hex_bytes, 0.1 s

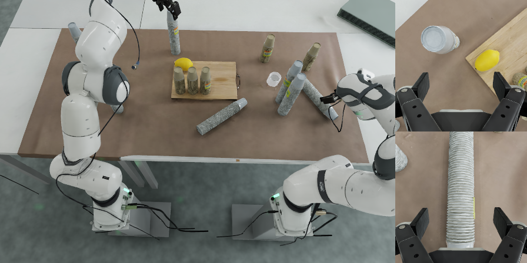R 593 1036 693, -25 86 45, 87 0 49, 83. L -136 826 988, 10 98 16, 75 3 -66, 83. Camera 1130, -1 90 44, 100 1 0

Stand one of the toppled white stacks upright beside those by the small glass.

8008008008008008000C88187CB80D8098107CA0CA
